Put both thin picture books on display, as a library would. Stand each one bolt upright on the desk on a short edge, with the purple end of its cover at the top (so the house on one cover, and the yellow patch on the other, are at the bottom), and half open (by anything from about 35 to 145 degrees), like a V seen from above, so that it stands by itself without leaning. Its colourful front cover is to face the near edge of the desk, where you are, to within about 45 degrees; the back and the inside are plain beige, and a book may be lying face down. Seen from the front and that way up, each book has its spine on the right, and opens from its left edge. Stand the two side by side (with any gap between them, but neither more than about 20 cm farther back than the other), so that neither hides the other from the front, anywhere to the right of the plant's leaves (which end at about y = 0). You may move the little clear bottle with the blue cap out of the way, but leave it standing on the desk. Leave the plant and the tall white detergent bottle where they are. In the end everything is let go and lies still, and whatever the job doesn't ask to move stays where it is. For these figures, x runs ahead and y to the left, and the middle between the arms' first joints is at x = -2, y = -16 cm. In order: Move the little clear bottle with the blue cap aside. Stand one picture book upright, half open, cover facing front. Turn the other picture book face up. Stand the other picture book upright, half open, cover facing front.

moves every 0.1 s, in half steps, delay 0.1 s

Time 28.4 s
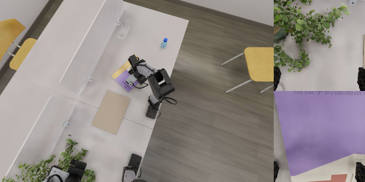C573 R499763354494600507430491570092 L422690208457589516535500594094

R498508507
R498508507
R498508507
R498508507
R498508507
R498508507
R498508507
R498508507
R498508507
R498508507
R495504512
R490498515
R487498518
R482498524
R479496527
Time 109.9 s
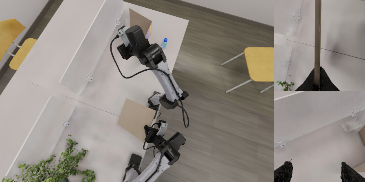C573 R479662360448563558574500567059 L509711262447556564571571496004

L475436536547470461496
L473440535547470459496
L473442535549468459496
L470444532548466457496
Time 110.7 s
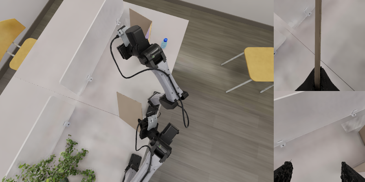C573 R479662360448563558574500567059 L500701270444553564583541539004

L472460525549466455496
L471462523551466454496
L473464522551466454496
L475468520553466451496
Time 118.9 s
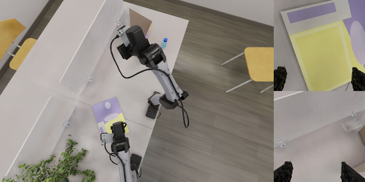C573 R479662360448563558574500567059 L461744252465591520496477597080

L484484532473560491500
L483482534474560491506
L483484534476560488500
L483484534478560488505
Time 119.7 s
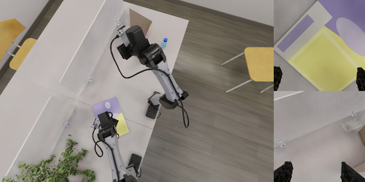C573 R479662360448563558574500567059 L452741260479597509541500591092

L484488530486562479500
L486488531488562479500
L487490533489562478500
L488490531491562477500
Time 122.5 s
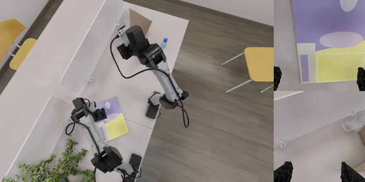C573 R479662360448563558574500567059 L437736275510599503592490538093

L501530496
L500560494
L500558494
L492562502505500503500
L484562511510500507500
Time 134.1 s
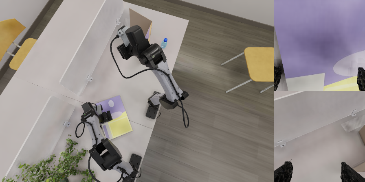C573 R479662360448563558574500567059 L443761275517598505591482538093

L524488510
L524484510
L523482508503498497500
L523476508505498494500
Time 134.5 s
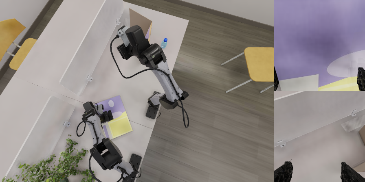C573 R479662360448563558574500567059 L445761276518598505591482537093

L523472508504496493500
L527468509506496492500
L528466511505496490500
L529462508504498491500
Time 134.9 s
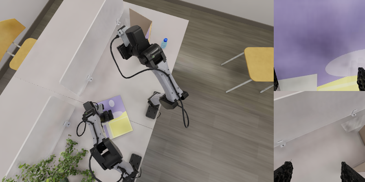C573 R479662360448563558574500567059 L445761277519598506591480536093

L529460508504498491500
L531460506504498491500
L532462503504498491500
L532460503504498491500
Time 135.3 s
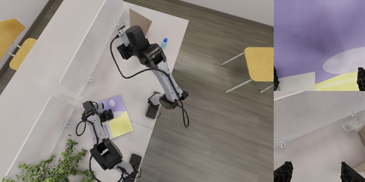C573 R479662360448563558574500567059 L447759278522597508590477536093

L533458505504498491500
L533456505504498491500
L528460502506498486500
L523462502508498483500
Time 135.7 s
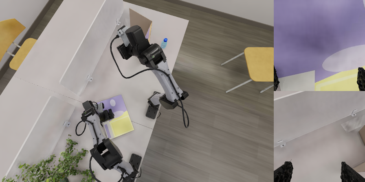C573 R479662360448563558574500567059 L448758278525596509589473536093

L518468499510498478500
L516472497512500476500
L513478496511500474500
L515484496509502473500
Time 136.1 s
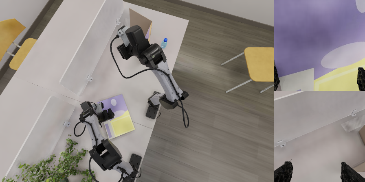C573 R479662360448563558574500567059 L449755279532594514586465536093

L522488496509502473500
L526492497506502471500
L530490496506502469500
L533486499506504469500
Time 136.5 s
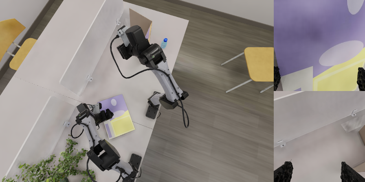C573 R479662360448563558574500567059 L448754279541589519583455534093

L535476498504504472500
L535468498505502474500
L534458496504502476500
L532452495502502479500
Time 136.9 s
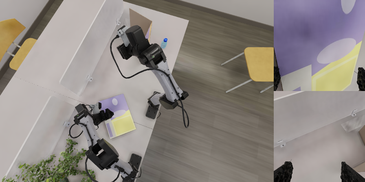C573 R479662360448563558574500567059 L450752280548585522579447531093

L529444494501500481500
L529438494499500484500
L539436497499500484500
L550432500499500484500
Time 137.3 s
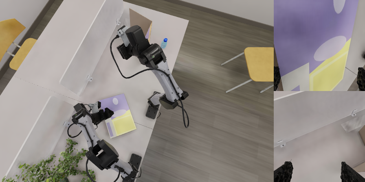C573 R479662360448563558574500567059 L451746281552582523577443531093

L555434503498502486495
L560432506495502491495
L567428508493502496486
L571428507489502499489
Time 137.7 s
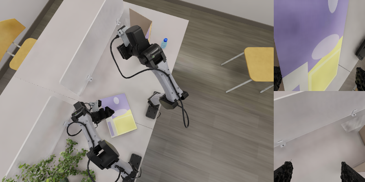C573 R479662360448563558574500567059 L454741283554581522576442530087

L570428503487502504482
L566430500484502509487
L567440495479500514481
L568448491476500517487
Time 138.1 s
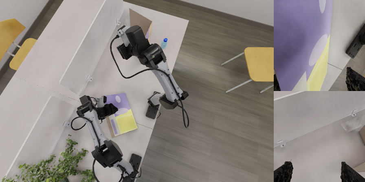C573 R479662360448563558574500567059 L462735287553583517578444529064

L565456487476500519481
L556462486478498519487
L545466483480496518493
L527466480485494515500
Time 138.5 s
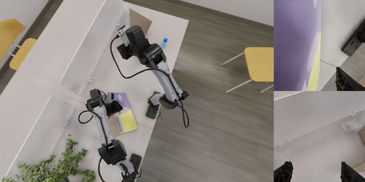C573 R479662360448563558574500567059 L472733288547588508583453531043

L523468479488494516487
L521470479488496516487
L526470482489498518493
L529468483490498517500
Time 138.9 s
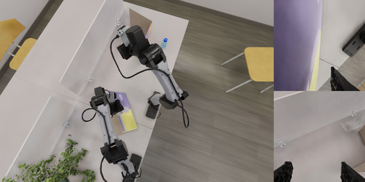C573 R479662360448563558574500567059 L474732288542591503585459534031

L526472482490498515500
L519476478489496518485
L515480473487496520485
L513480471488496516492
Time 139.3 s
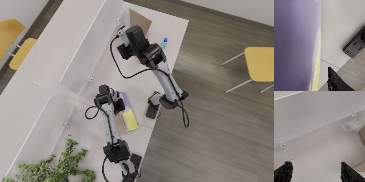C573 R479662360448563558574500567059 L477732289537593501588465534021

L511480472489496512500
L509480474492496509500
L511478474492496507500
L512478476492496507483
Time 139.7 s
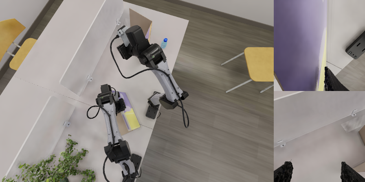C573 R479662360448563558574500567059 L477732289533594500589469535017

L512478476493496504483
L509482474491496505492
L498496471487496506500
L498496478493498504500
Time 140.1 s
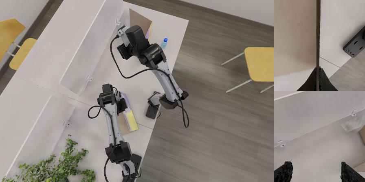C573 R479662360448563558574500567059 L479730289532595500589470534002

L498496480492496502500
L499496482492498502498
L502498487
L502500493
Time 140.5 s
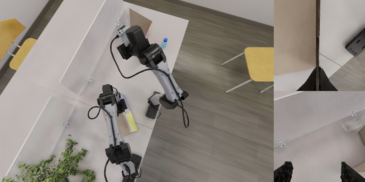C573 R479662360448563558574500567059 L478729287530595498589473536002

L504500493
L504500493
L504500493
L504500493
L504500493
L504500493
L502500493
L502502493
L502502493
L502502493
L503502495
L503502495
L503502495
L503502495
L503502495
L503502495
L501480502505502503498
L498460509512504507498
L497442520522506510498
L496424528529508514498
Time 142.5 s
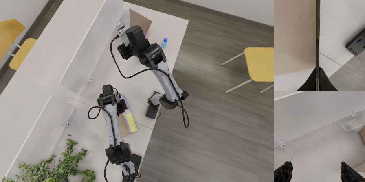C573 R479662360448563558574500567059 L478729286529596497589474536002

L494418535536508517498
L491422540541510519498
L487428556544512523498
L482432574545516527498
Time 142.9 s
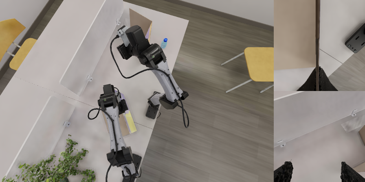C573 R479662360448563558574500567059 L478722285524597501591477533002

L480432597550520529498
L480434612553526531498
L481440622552532529498
L481450628548536530498
